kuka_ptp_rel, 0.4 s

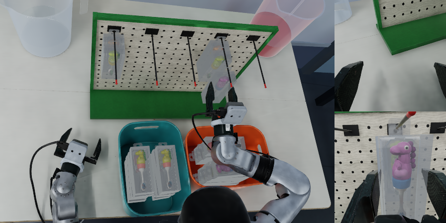R joints -80 -69 73 -27 76 -12 -67, 390 -124 280, 98 0 18, -1 -100 1, 48. L joints -2 26 12 -10 -16 15 -26, 327 218 56, 92 -30 -25, -33 -94 -9, 82. Camera 8 211 978, 39 -24 -89, -7 -97 23

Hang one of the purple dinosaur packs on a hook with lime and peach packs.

R: PTP_REL {A1 -1.28, A2 4.60, A3 -0.06, A4 8.68, A5 0.69, A6 0.68, A7 3.37}
R: GRIP(6.6)
